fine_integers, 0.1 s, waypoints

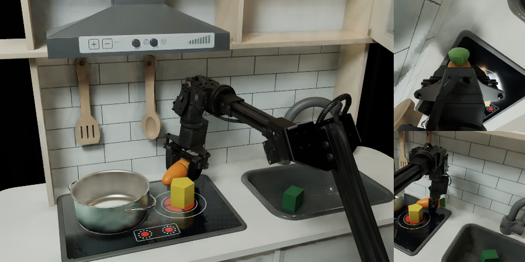R 439 78 36, 9 12 -99, -87 -47 -14, 37. Camera -198 325 381, 85 -37 -37, -39 -92 2
43899,7814,3611,-25717,15287,-259,3684

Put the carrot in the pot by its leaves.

42588,7283,8611,-23546,14189,-3149,0
